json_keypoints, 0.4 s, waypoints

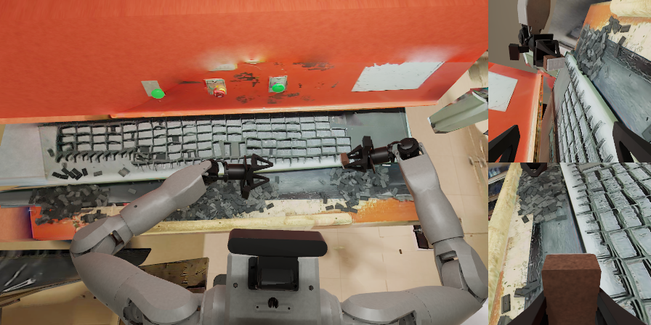R 532 -304 187, -5 89 -45, 98 -5 -21, 35. L 474 -14 207, 7 -99 -15, -34 12 -93, 79. Camera 45 56 1351, 38 1 -93, 3 -100 0
{"right": {"points": [538.6, -411.1, 241.1, 505.4, -302.8, 192.9, 559.5, -305.4, 181.5]}, "left": {"points": [465.4, 104.5, 225.1, 457.4, -8.0, 161.0, 490.9, -19.6, 253.0]}}

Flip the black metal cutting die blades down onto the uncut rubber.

{"right": {"points": [596.1, -440.6, 294.5, 580.1, -370.2, 198.2, 599.9, -371.7, 195.9]}, "left": {"points": [442.7, 185.9, 244.0, 437.7, 91.2, 155.2, 484.5, 63.0, 238.6]}}
